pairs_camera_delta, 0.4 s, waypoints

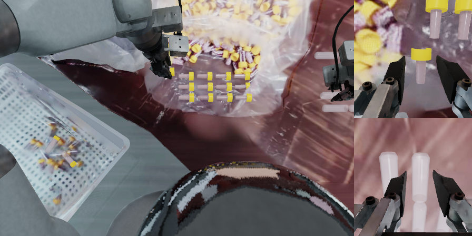R 420 -64 816, 0 30 96, -3 -95 30, 31. L -21 -131 842, 24 28 93, 3 95 -30, 35. Camera 1233, 0 -29 -96

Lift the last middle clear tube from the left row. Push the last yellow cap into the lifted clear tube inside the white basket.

R: position x=+0 y=+2 z=+8 rotation rx=+0.0 ry=+0.0 rz=-0.1 grip=-31 | L: position x=+6 y=+0 z=+1 rotation rx=+0.0 ry=-0.1 rz=-0.4 grip=-35
